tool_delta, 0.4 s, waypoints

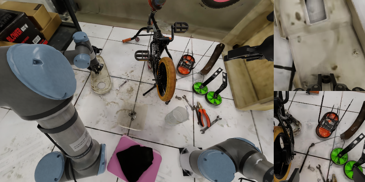R 390 321 309, -2 87 48, 100 2 2, 88. L -290 721 529, 0 100 0, 100 0 -1, 17. Camera 743, 2 89 45, 100 -3 0

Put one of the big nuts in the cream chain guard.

L500500500500500500515
